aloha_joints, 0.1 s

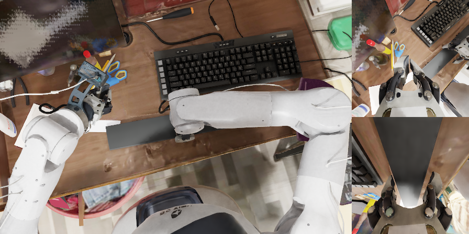R joints -1 -58 -14 -106 169 10 -79, 368 -77 22, 6 0 -100, -100 6 -6, 72. L joints 60 -54 -64 -115 35 -4 -70, 481 106 168, 54 -54 -65, -71 -71 -1, 0. Camera 169 -6 1081, 21 -5 -98, -25 -97 0
[1.049, -0.947, -1.119, -2.008, 0.607, -0.074, -1.213, 0.00, -0.014, -1.021, -0.239, -1.846, 2.956, 0.166, -1.372, 0.57]

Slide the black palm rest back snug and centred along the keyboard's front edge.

[0.976, -1.004, -1.039, -1.954, 0.631, -0.047, -1.225, 0.00, -0.003, -0.964, -0.245, -1.857, 2.952, 0.206, -1.368, 0.44]
